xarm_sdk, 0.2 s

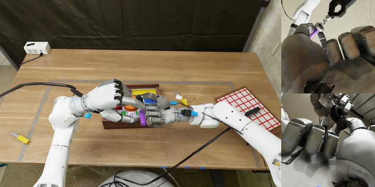R 421 -10 328, -17 49 85, 28 -81 52, 12, tips -59 -154 224, -57 -175 225, -31 -147 129, -10 -149 125, 9 -156 118. L 339 -20 360, -12 -89 -45, 35 -46 82, 11, tips -46 155 214, -47 176 217, -20 149 122, 1 151 118, 20 157 110. Camera 26 -13 889, 59 0 -80, -1 -100 0
right.set_servo_cartesian([421.4, -10.5, 328.4, 31.4, -0.1, -160.9])
right.set_gripper_position(109)
right.move_thumb(-59.1, -154.1, 223.8)
right.move_index(-56.8, -175.4, 225.3)
right.move_middle(-30.9, -146.8, 129.4)
right.move_ring(-10.0, -148.7, 125.4)
right.move_little(9.2, -155.6, 117.6)
left.set_servo_cartesian([338.8, -20.2, 359.6, 118.6, 21.6, 3.8])
left.set_gripper_position(96)
left.move_thumb(-46.3, 154.6, 214.2)
left.move_index(-47.2, 176.2, 217.0)
left.move_middle(-19.9, 149.5, 121.9)
left.move_ring(0.9, 151.3, 118.1)
left.move_little(20.3, 156.8, 109.6)

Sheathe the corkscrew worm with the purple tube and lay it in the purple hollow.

right.set_servo_cartesian([421.3, -10.4, 328.6, 31.5, -0.1, -160.9])
right.set_gripper_position(0)
right.move_thumb(-59.2, -153.8, 223.9)
right.move_index(-56.8, -175.3, 225.3)
right.move_middle(-30.8, -146.7, 129.5)
right.move_little(9.2, -155.7, 117.5)
left.set_servo_cartesian([344.3, -19.4, 356.6, 118.7, 21.6, 3.8])
left.set_gripper_position(0)
left.move_thumb(-46.4, 154.3, 214.4)
left.move_middle(-20.0, 149.5, 121.8)
